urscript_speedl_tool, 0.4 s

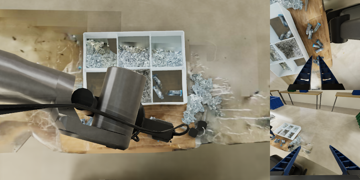R 412 654 44, -30 59 75, 93 0 37, 101. L -38 824 51, 0 100 0, -23 0 -97, 20. Camera 893, 0 99 15, 100 0 0

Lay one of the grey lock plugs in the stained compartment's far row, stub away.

speedl(in_tool([0.000, 0.000, 0.000, 0.00, 0.00, 0.00]), a=5) # right
rq_move(0) # right
speedl(in_tool([0.098, 0.005, 0.036, 0.00, 0.00, 0.32]), a=5) # left
rq_move(208) # left
